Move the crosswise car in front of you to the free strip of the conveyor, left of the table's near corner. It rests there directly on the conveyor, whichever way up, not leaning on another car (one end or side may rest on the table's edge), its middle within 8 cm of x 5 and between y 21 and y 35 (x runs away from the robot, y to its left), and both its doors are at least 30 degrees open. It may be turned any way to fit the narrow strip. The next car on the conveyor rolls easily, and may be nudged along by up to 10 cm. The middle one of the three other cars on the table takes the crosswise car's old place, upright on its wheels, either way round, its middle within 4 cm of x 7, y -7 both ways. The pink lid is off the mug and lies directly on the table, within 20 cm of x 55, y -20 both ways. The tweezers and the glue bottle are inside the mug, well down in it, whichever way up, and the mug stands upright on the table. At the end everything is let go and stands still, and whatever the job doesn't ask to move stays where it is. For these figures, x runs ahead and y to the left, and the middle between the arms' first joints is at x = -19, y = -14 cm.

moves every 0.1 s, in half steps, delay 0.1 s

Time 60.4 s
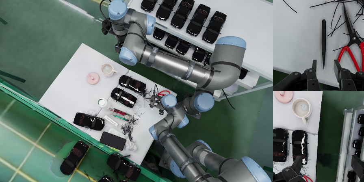C579 R480716361500600500540500592087 L543792279500600500520500598027

L499530498
L500530500
L500528500
L500528500
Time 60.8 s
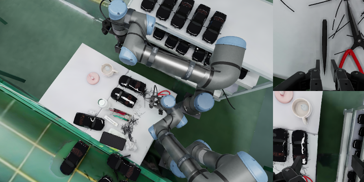C579 R480716361500600500540500592087 L542797279500600500520500598021

L502522499
L502518499
L502510499
L502506499
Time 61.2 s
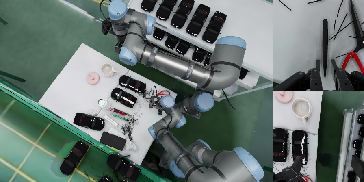C579 R480716361500600500540500592087 L542801279500600500520500598021

hold
L500504500
hold
hold
L500500500500500500478
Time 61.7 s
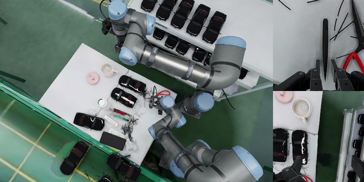C579 R480716361500600500540500592087 L542802279500600500520500598021

L500500500500500500478
L500500500500500500480
L500498500500500500492
L500498500500500500492
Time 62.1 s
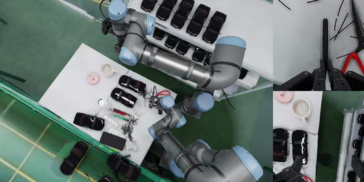C579 R480716361500600500540500592087 L542802279500600500520500598007

L500498500500500500492
L500492500
L500486500
L497450504
L495420504
L478398519
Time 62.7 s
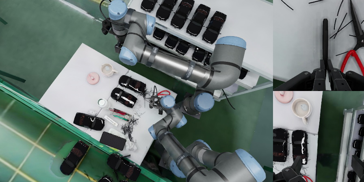C579 R480716361500600500540500592087 L542794279500600500520500598007

L466400530
L454402543
L452402543
L469440528
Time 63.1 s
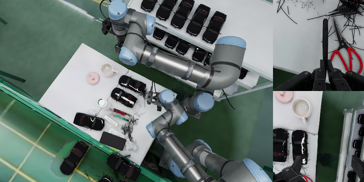C579 R480716361500600500540500592087 L537778285500600500520500598007

L486474511
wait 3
L497498504499498498492
L489494519502496495492
L476488543501490488492
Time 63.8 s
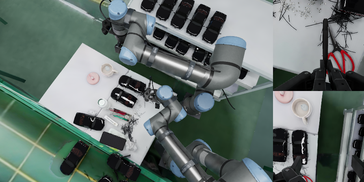C579 R480716361500600500540500592087 L533773288501600500519500598007

L462482563503486483492
L448478581503480479492
L435476594505478473492
L421476608506474471492
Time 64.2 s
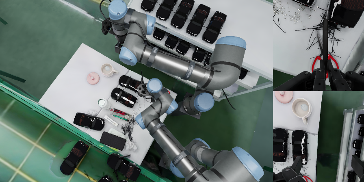C579 R480716361500600500540500592087 L525769302514599503508496600007

L409478614507470465492
L394480616507466465492
L382482613508464463492
L371486610508464463492
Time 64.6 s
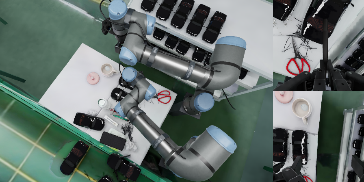C579 R480716361500600500540500592087 L509765320531594511489492599007

L365490602508464461492
L361496593508464463492
L359500580508464463492
L362504568509464464492
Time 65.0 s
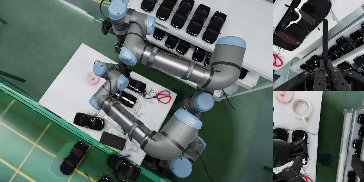C579 R480716361500600500540500592087 L484763339549583526464492593007

L367506556508466467492
L381508543508470471492
L393510532507474474492
L412510521506478479492
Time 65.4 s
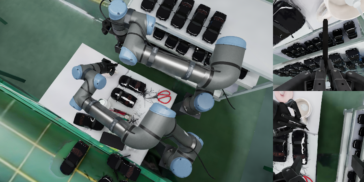C579 R480716361500600500540500592087 L460764349558571541445497583007

L434510515504484485492
L461506508502490490492
L484504503500496496492
L496502500
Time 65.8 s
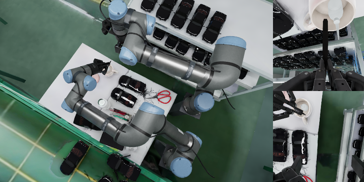C579 R480716361500600500540500592087 L449765351559564548437500578007

hold
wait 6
L499512498
L497522495
L496530493
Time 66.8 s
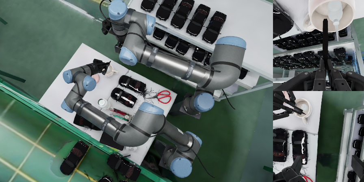C579 R480716361500600500540500592087 L449766351559564548437500577007

L496530493
L498532496
L499532498
L499532498
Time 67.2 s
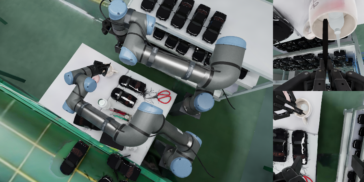C579 R480716361500600500540500592087 L448771350559564548437500577007

L499532498
L499532498
L500532500
L500532500
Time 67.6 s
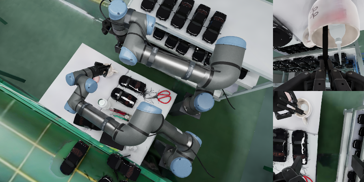C579 R480716361500600500540500592087 L448777350559564548437500577007

L502532499
L502526499
L502518499
L500510500
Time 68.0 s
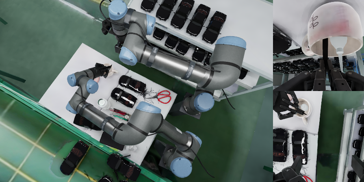C579 R480716361500600500540500592087 L448782350559564548437500577007

L500506500
L500502500500500500514
L500500500500500500514
L500500500500500500514
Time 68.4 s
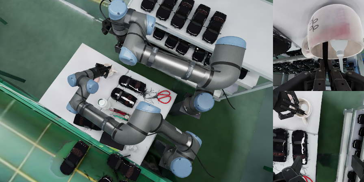C579 R480716361500600500540500592087 L448783350559564548437500577012

hold
L500498500
hold
L495486494
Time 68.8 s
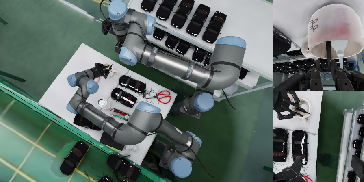C579 R480716361500600500540500592087 L448783350559564548437501577021

L488474490
L485454487504502503500
L483444488506504504500
L486438489514514511500
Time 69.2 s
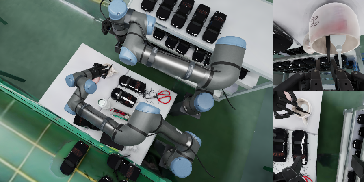C579 R480716361500600500540500592087 L446776348560564548438499578021

L486440489520522517500
L488442490524526522500
L487442491526526521500
L487440491526526521500
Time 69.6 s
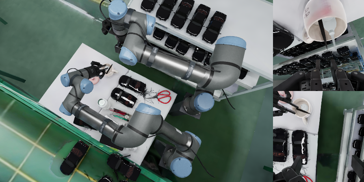C579 R480716361500600500540500592087 L444768347559564548449484584021

L487440491526528521500
L492462493516518514500
L496482497507508505500
hold
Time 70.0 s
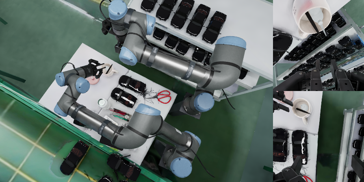C579 R480716361500600500540500592087 L442759346559564548464468587021

hold
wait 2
L502502499
L503504496503504505500
L507506492505510511500
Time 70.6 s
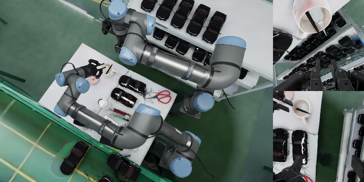C579 R480716361500600500540500592087 L442759345560564548464468587021

L509504487508518516500
L514506484508522521500
L517508480510528526500
L522510476512532530500
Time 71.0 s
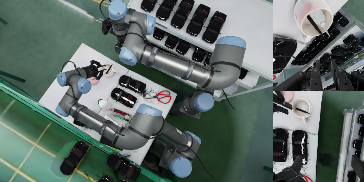C579 R480716361500600500540500592087 L444761342557569544480459589021

L522512472516538532500
L524514468515542535500
L524514464516546537500
L525516461516550537500
